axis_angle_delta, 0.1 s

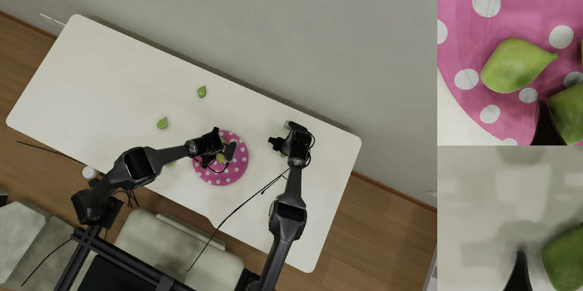R 510 -210 13, 0 0 -100, 4 -100 0, 58. L 372 62 28, 1 10 -99, -98 -17 -3, 35. Camera 234 -54 1097, 16 8 -98, 46 -89 0

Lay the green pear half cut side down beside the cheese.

right position: 0.3 -0.1 0.0; rotation: 0.37 -0.73 0.58 0.6; gripper: 5.8
left position: -0.1 0.4 -0.4; rotation: 0.25 0.33 0.91 1.0; gripper: 2.8
